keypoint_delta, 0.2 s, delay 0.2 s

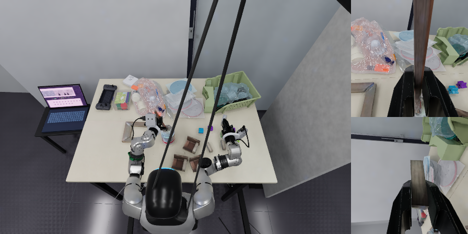R 242 802 498, -8 12 99, 13 99 -11, 17. L -90 797 521, 27 28 92, 95 -24 -20, 7. Camera 1034, -1 84 55, 100 1 0

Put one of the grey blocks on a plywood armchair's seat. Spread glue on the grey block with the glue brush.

R494494485516508498520473503 L505544501490497504503493500
